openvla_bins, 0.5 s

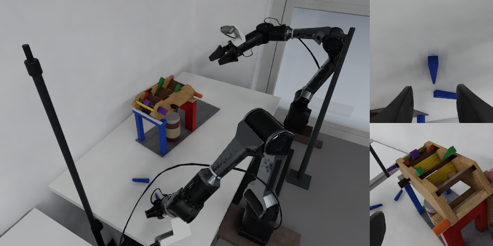R 127 -252 1037, -86 50 -7, -28 -36 89, 88. L -61 254 813, -27 27 92, -90 26 -34, 35. Camera 775, 0 -78 -63

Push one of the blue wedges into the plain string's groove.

128 128 128 128 128 128 255 122 135 148 128 128 128 99
